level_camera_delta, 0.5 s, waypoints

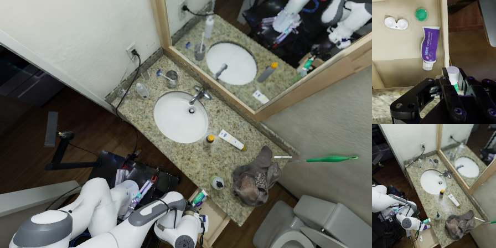R 38 950 -262, 13 98 11, -67 0 75, 22. Camera 1001, 0 97 23, 100 0 0

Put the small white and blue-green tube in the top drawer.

R534518435500488500478
